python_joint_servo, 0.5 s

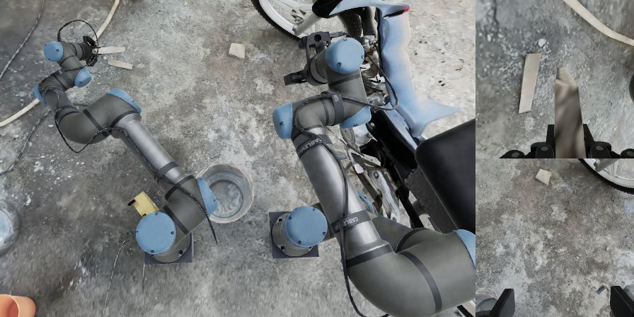R joints -74 -65 -120 -62 88 4, 435 -243 697, 41 6 -91, 19 -98 2, 88. L joints -51 -178 -27 -43 57 -51, 916 607 225, 60 -20 -78, 79 -4 61, 25. Camera -118 -3 1587, 32 -3 -95, -4 -100 1
right.servo_j([-1.283, -1.141, -2.092, -1.077, 1.531, 0.074])
right.gripper.move(0.088)
left.servo_j([-0.890, -3.107, -0.479, -0.753, 0.997, -0.884])
left.gripper.move(0.025)

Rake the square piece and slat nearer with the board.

right.servo_j([-1.274, -0.957, -1.935, -1.335, 1.458, 0.234])
left.servo_j([-0.887, -3.125, -0.445, -0.765, 0.998, -0.890])
left.gripper.move(0.007)
